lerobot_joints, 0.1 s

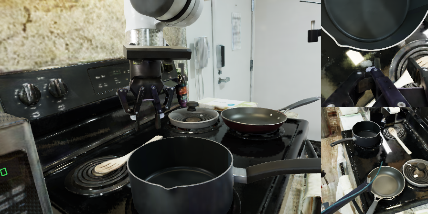R joints 16 23 -3 -93 13 115 43, 641 194 187, -8 17 -98, 58 81 9, 45. Camera 301 557 364, 61 -75 -26, -79 -61 -9
{"j1.pos": 15.7, "j2.pos": 23.5, "j3.pos": -2.7, "j4.pos": -92.6, "j5.pos": 12.6, "j6.pos": 115.0, "j7.pos": 43.2, "grip.pos": 52}

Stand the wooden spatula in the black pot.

{"j1.pos": 13.8, "j2.pos": 37.3, "j3.pos": -6.3, "j4.pos": -75.0, "j5.pos": 18.6, "j6.pos": 110.4, "j7.pos": 66.0, "grip.pos": 54}
